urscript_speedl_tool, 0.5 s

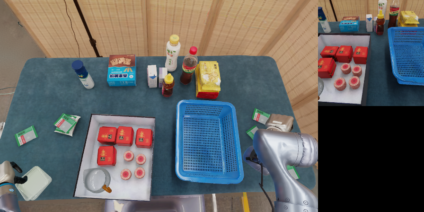R 510 761 228, 14 99 -9, 45 2 89, 53, tips -20 86 121, -36 130 136, -34 80 85, -48 80 71, -62 79 58. L -520 782 59, 10 99 10, -72 0 69, 23, tips -8 92 115, 8 116 140, 19 78 94, 34 77 79, 51 79 68. Camera 831, 2 91 42, 100 -2 0

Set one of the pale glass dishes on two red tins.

speedl(in_tool([0.000, 0.000, 0.000, 0.00, 0.00, 0.00]), a=5) # right
rq_move(111) # right
set_thumb([0.000, 0.000, 0.000]) # right
set_index([0.000, 0.000, 0.000]) # right
set_middle([0.000, 0.000, 0.000]) # right
set_ring([0.000, 0.000, 0.000]) # right
set_little([0.000, 0.000, 0.000]) # right
speedl(in_tool([0.003, 0.000, 0.029, 0.00, 0.00, 0.00]), a=5) # left
rq_move(199) # left
set_thumb([0.000, 0.000, 0.000]) # left
set_index([0.000, 0.000, 0.000]) # left
set_middle([0.000, 0.000, 0.000]) # left
set_ring([0.000, 0.000, 0.000]) # left
set_little([0.000, 0.000, 0.000]) # left
